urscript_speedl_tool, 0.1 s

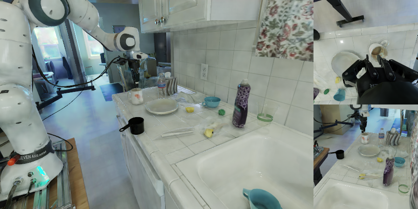R -154 271 1006, -2 100 0, -34 0 94, 37. Camera 630, -2 39 92, 100 6 0

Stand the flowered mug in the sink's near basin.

speedl(in_tool([0.001, -0.003, -0.004, 0.00, 0.00, 0.00]), a=5)
rq_move(146)
